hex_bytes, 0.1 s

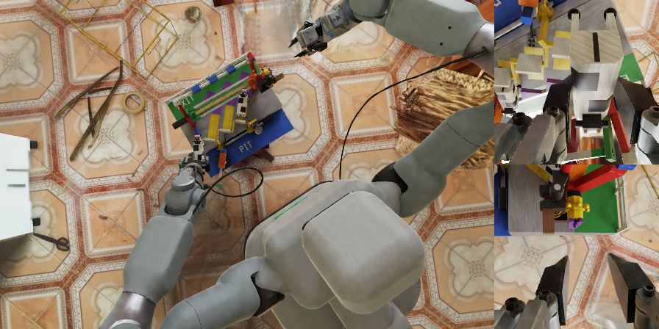R 144 991 405, -49 87 -8, -50 -21 84, 32. L -158 1059 92, -2 88 47, -100 0 -4, 30. Camera 1533, 0 100 5, 100 0 0

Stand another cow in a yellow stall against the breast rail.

800800800800800800ADE77C79F85E80A7E8836FFF
